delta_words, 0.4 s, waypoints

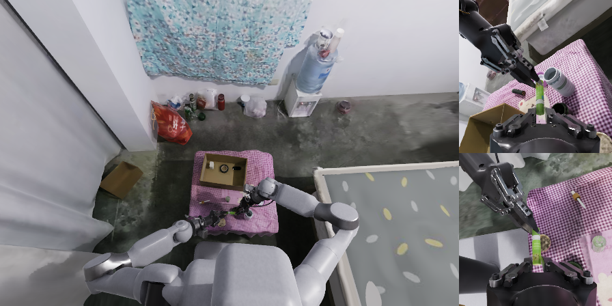R 65 1270 269, -51 82 -25, 8 33 94, 14. L 11 1274 267, 73 55 41, -5 64 -77, 13. Camera 1446, 2 89 46, 100 -2 0

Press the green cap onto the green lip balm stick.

R left 14 up 1 near 2 tipnear 1 tipleft 1 close 14 L right 14 up 3 near 3 cw 1 tipright 1 close 13
